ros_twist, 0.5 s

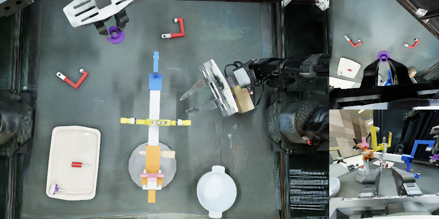R 47 -87 156, -45 89 11, 89 45 4, 27. L 222 95 187, -3 1 -100, 50 -87 -2, 23. Camera -3 -2 699, 7 -5 -100, 0 -100 5

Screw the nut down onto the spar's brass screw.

right_twist: {linear: {x: 0.000, y: 0.000, z: 0.000}, angular: {x: 0.00, y: 0.00, z: 0.00}}
right_gripper: {position: 0.028}
left_twist: {linear: {x: -0.044, y: -0.082, z: 0.119}, angular: {x: 0.00, y: 0.00, z: 0.24}}
left_gripper: {position: 0.000}
